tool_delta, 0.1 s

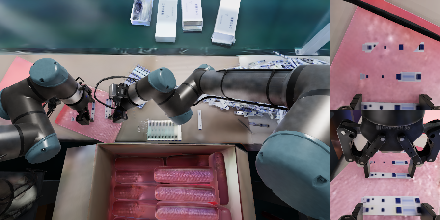R -223 710 254, -71 70 -4, -5 0 100, 80. L -305 729 249, 0 100 0, -6 0 100, 80. Camera 745, -1 94 33, 100 1 0

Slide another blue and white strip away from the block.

R500500500500500500491 L500500500500500500508
